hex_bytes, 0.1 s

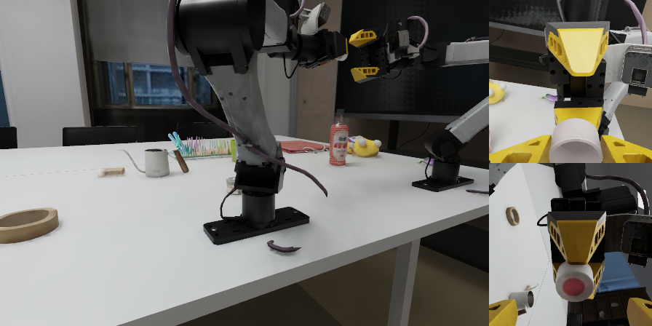R 284 -131 713, -88 2 -47, -10 -98 15, 66. L 232 -135 694, 90 1 44, 44 -18 -88, 28. Camera 219, 0 21 98, 100 0 0

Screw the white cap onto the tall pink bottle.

8178158327DD8177E84B4800800800800800800D16
